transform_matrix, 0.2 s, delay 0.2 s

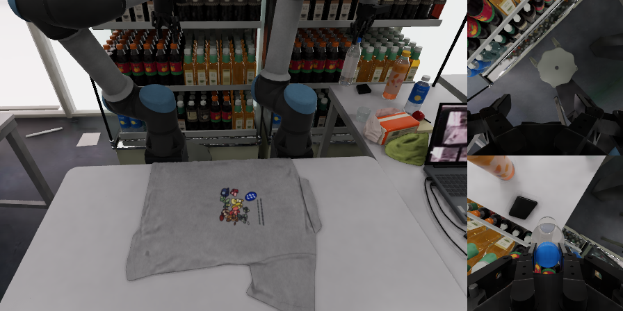R 440 -590 264, 0 0 -100, -53 85 0, 28. L 322 250 304, -4 0 -100, -65 -76 3, 85. Camera -923 15 738, 76 -3 -65, -2 -100 1
right matrix: -0.849 -0.529 -0.003 0.440 -0.529 0.849 -0.001 -0.590 0.003 0.001 -1.000 0.264; gripper: 0.028
left matrix: 0.761 -0.648 -0.037 0.322 -0.648 -0.761 -0.001 0.250 -0.027 0.025 -0.999 0.304; gripper: 0.085

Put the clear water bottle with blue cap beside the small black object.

right matrix: -0.849 -0.528 -0.004 0.440 -0.528 0.849 0.000 -0.590 0.003 0.002 -1.000 0.247; gripper: 0.008
